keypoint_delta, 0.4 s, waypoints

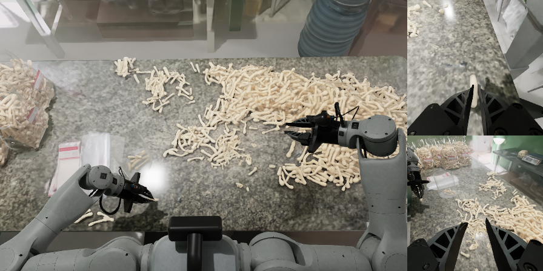R 255 824 422, -75 54 38, 45 0 89, 33. L -223 1096 258, 61 79 -9, -15 0 -99, 10. Camera 1195, -2 90 44, 100 2 0

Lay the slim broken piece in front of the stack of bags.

R500500500498500496502500504 L345543492502500505500500496
